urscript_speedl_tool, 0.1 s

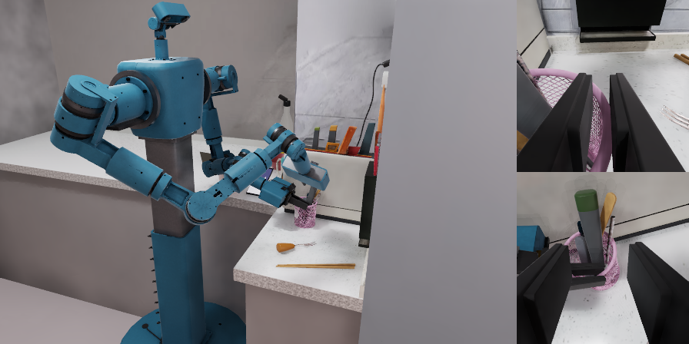R 179 500 1248, 25 64 73, 84 22 -49, 33. L 168 599 1290, 86 29 -42, -43 -1 -90, 9. Camera 695, 0 34 94, 100 0 0

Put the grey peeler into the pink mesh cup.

speedl(in_tool([-0.013, 0.015, -0.011, 0.00, 0.00, 0.00]), a=5) # right
rq_move(143) # right
speedl(in_tool([0.000, 0.000, 0.000, 0.00, 0.00, 0.00]), a=5) # left
rq_move(234) # left
